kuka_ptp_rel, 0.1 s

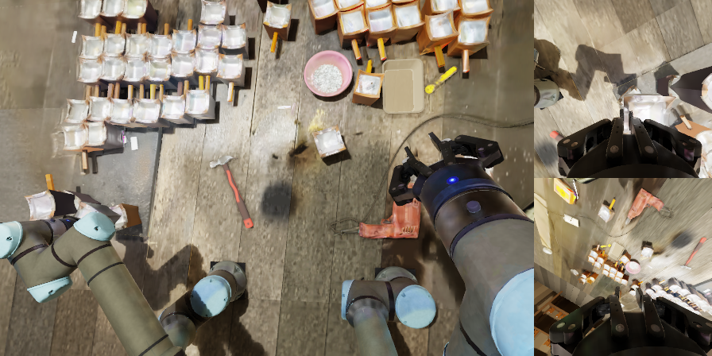R joints 91 -108 62 -80 -91 -31, 378 -172 689, 57 0 -82, -43 85 -31, 35. L joints 130 -105 110 -97 -90 70, 214 655 278, 2 3 -100, 49 87 3, 10. Camera 294 0 1180, 8 13 -99, 1 -99 -13

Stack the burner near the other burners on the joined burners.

R: GRIP(35.2)
L: PTP_REL {A1 -0.04, A2 0.06, A3 0.64, A4 -0.71, A5 0.00, A6 -0.04}
L: GRIP(0.1)
